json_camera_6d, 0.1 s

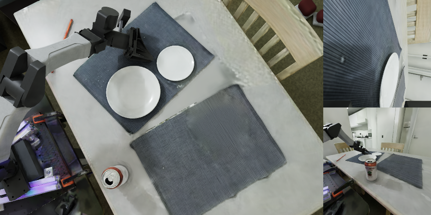R -47 -179 863, 91 13 40, 42 -13 -90, 20. Camera 836, -1 -20 -98
{"arm": {"position": [-0.047, -0.179, 0.863], "rotation": [0.066, -0.982, 0.175, 0.415, -0.132, -0.900], "gripper": 0.020}}

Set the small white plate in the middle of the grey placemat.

{"arm": {"position": [-0.033, -0.173, 0.867], "rotation": [0.064, -0.979, 0.194, 0.425, -0.149, -0.893], "gripper": 0.020}}
